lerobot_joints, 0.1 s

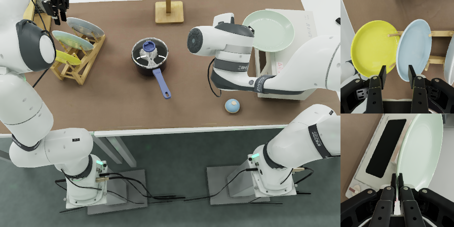R joints 39 -26 9 -143 -49 96 31, 369 -294 258, 43 -69 -58, 30 -50 81, 5. L joints 2 15 -8 -82 10 74 -73, 531 452 261, -40 13 -91, 86 -29 -42, 42. Camera -234 23 988, 41 0 -91, -4 -100 -2
{"right_j1.pos": 38.8, "right_j2.pos": -25.8, "right_j3.pos": 8.9, "right_j4.pos": -143.2, "right_j5.pos": -48.5, "right_j6.pos": 95.9, "right_j7.pos": 31.3, "right_grip.pos": 6, "left_j1.pos": 2.0, "left_j2.pos": 15.1, "left_j3.pos": -8.4, "left_j4.pos": -81.9, "left_j5.pos": 9.8, "left_j6.pos": 74.4, "left_j7.pos": -72.7, "left_grip.pos": 48}

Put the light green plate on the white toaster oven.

{"right_j1.pos": 32.8, "right_j2.pos": -29.6, "right_j3.pos": 2.8, "right_j4.pos": -145.6, "right_j5.pos": -48.0, "right_j6.pos": 95.2, "right_j7.pos": 30.3, "right_grip.pos": 0, "left_j1.pos": 2.0, "left_j2.pos": 15.1, "left_j3.pos": -8.4, "left_j4.pos": -81.9, "left_j5.pos": 9.8, "left_j6.pos": 74.4, "left_j7.pos": -72.7, "left_grip.pos": 48}
